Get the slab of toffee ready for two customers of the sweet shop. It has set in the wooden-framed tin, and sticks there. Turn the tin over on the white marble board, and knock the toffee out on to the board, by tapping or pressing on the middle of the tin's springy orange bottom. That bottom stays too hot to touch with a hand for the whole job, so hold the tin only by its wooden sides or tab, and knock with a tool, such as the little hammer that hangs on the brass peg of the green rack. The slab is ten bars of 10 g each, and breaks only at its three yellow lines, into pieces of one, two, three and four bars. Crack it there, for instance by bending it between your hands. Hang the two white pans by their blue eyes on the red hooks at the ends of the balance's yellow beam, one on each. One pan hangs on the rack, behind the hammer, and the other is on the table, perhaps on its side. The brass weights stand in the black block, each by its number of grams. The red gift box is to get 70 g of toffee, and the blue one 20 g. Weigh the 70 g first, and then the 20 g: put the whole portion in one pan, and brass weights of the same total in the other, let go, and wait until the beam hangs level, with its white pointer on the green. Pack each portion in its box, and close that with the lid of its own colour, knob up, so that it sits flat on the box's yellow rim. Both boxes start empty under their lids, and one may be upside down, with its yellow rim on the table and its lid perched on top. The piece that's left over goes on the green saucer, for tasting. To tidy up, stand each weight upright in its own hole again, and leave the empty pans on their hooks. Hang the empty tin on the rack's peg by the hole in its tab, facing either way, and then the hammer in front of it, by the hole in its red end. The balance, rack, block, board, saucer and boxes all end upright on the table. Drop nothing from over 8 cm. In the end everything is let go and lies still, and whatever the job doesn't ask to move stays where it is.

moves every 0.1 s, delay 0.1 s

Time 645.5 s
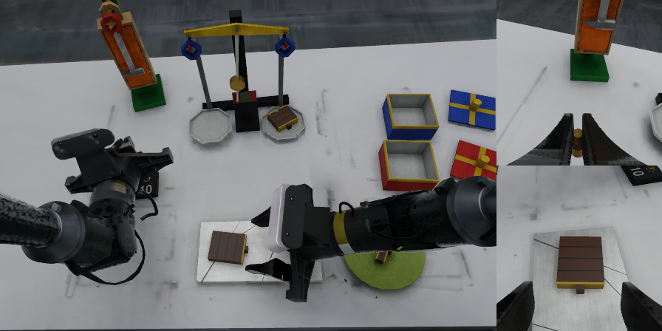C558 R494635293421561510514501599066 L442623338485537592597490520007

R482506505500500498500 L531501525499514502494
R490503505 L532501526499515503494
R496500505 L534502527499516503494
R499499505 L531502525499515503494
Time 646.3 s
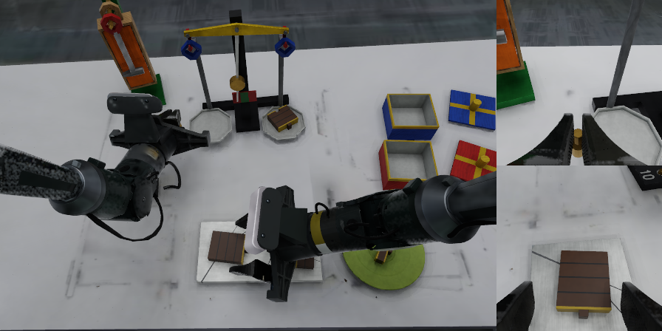C558 R488637294422562509512501599066 L461625354514538591599496487007

R500499503 L524504520499512502494
L521505517499511502494
L519504515499509501494
L514502511500506501494
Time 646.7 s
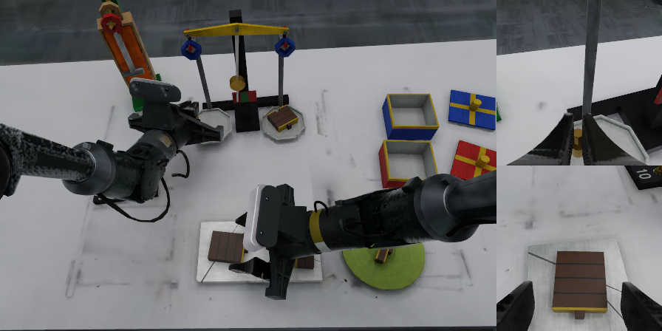C558 R488637294423562510513501599066 L468627359525540588596498473007

L511502510500505501494
L508502509500505500494
L508503509500505500494
L508503509500504500494
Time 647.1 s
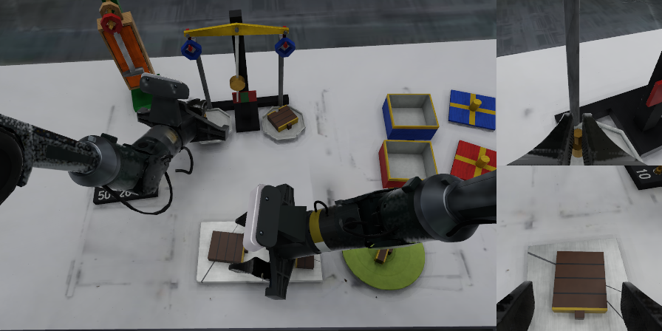C558 R488637294423562510513501599066 L471629361530541586595500467007

L508503509500504501494
L507503510500504501494
L506501508
L504499506
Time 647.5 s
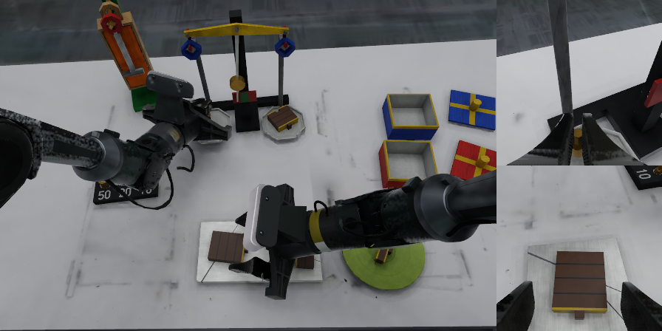C558 R488637294423562510513501599066 L473630363533542585593501463007

L503498504
L502498504
L502498504
L502498504
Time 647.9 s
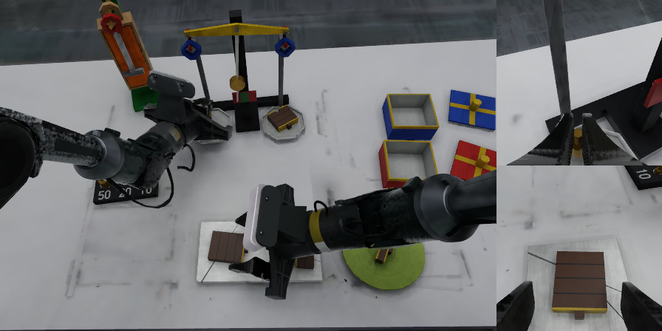C558 R488637294423562510513501599066 L473631364534542584593501462007

L502498503
L501498502
hold
hold
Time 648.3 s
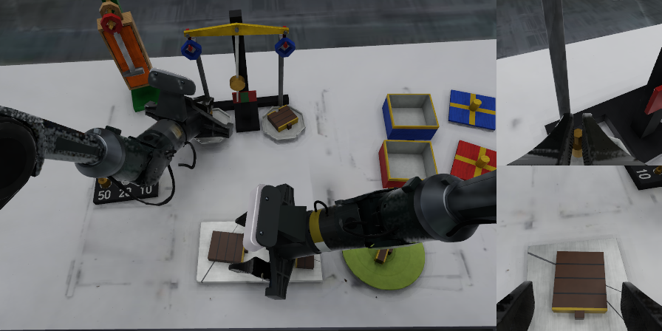C558 R488637294423562510513501599066 L474630365534541584593501462007

hold
R491507502 L500504500
R483514504 L500507500499500500494
R482516504 L500510501498500501494
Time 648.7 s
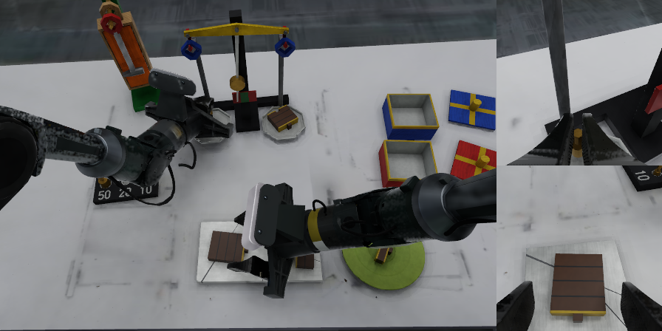C558 R487637295422562510514501599066 L474631364534542584593500462007

R485515502 L501509501
R492509500 L501507501
R496506499 L500505500
R498504498500500501487 L500502500
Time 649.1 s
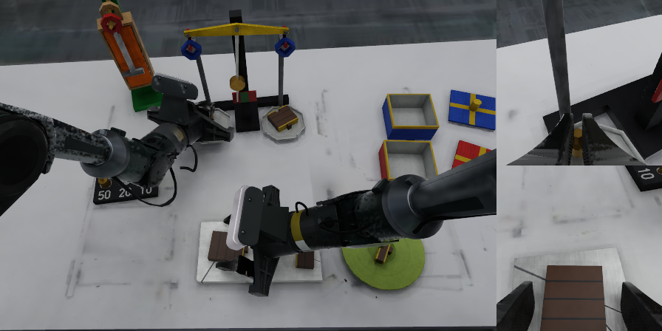C558 R483641296423562511514501599066 L474634365534544583593500462007

R499503498500500501487
R499502498500500501493
R499502497
R500503497
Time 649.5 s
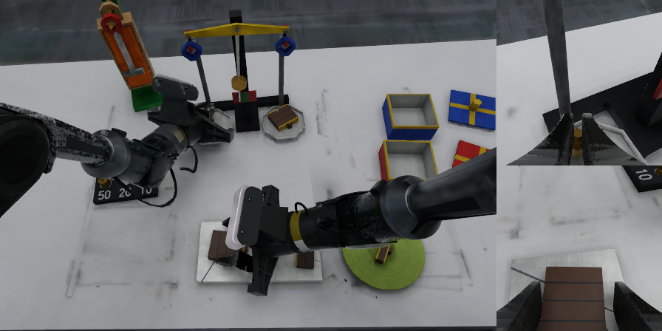C558 R482641297422562511515500599054 L474635365534544583593500462007

R500502497
R501502498 L501499500500500500520
L500499500500500500520
L501500500500500500515
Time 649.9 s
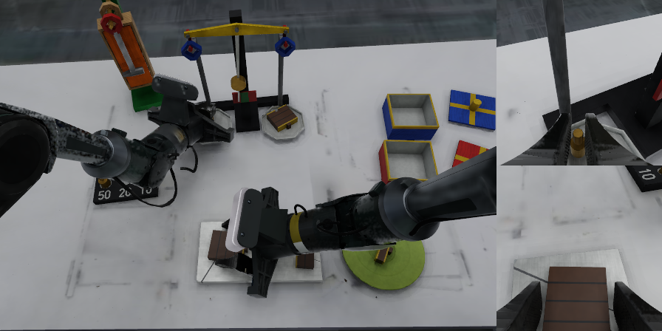C558 R482642296422562511514501599054 L474634365534544583593500462017

hold
hold
hold
hold
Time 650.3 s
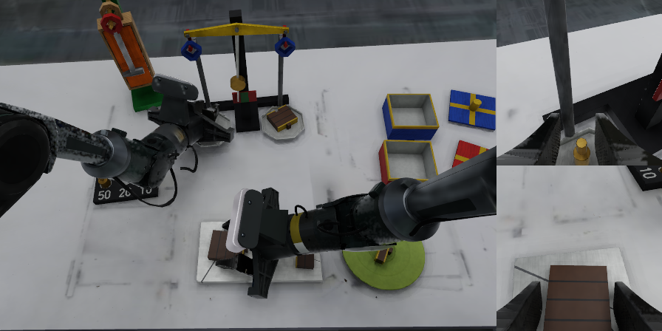C558 R482642296422562511514501599054 L474634365534544583593500462025

R500500500500500500481
R500500500500500499481
R500500500500500500490
R500500500500500500490
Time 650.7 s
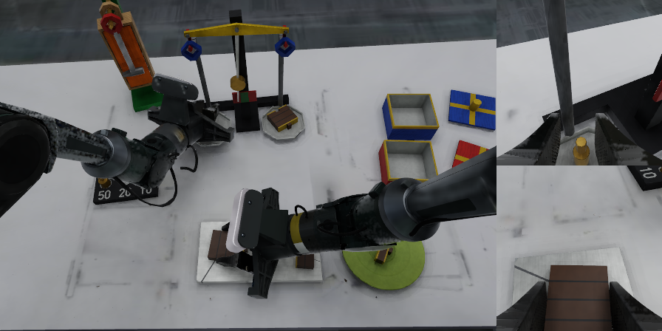C558 R482642296422562511514501599046 L474634365534544583593500462025

R500500500500500500490
L494494487
L489488475
R500493500 L479487467499498500500
R500487500 L473488466499495500500
R500485500 L473492472499494500500
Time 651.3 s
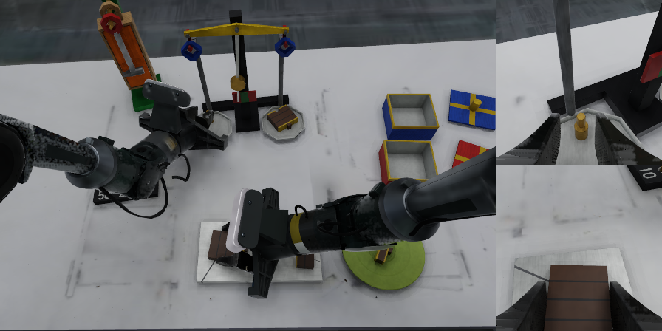C558 R482641296422562511515501599046 L471632358533545583593500463025

R502484506501503500490 L469494473499493499500
R504485513501506500490 L466494472499492499500
R505485518501508500490 L463494470499492500500
R504489515501507500490 L472495478499493500500
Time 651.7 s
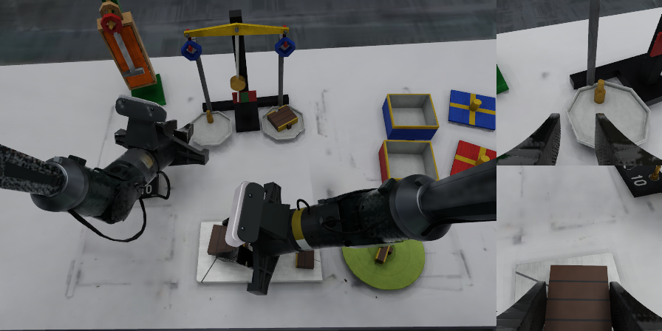C558 R483638297423562513517501599046 L462630349528546584595500469025

R506489523501510501490 L471496478499493500500
R508488531502513501490 L469497475499493500500
R511486538502515502490 L463497471499492500500
R508488530502512501490 L472498478500493500500
